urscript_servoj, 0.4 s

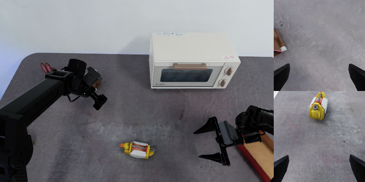R joints -17 106 61 -69 -56 -121, 275 -239 74, 1 86 -50, 100 -1 0, 87. L joints -12 119 96 -38 15 31, 492 154 85, 39 -33 -86, -72 -69 -6, 87. Camera 3 -5 739, 62 -1 -79, -1 -100 1
servoj([-0.3010, 1.8487, 1.0732, -1.2123, -0.9737, -2.1121]) # right
rq_move(3) # right
servoj([-0.2177, 2.0742, 1.6732, -0.6546, 0.2613, 0.5456]) # left
rq_move(2) # left

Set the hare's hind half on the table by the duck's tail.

servoj([-0.3020, 1.8511, 1.0731, -1.2170, -0.9737, -2.1136]) # right
rq_move(1) # right
servoj([-0.1628, 2.1689, 1.7882, -0.5804, 0.2038, 0.3562]) # left
rq_move(1) # left
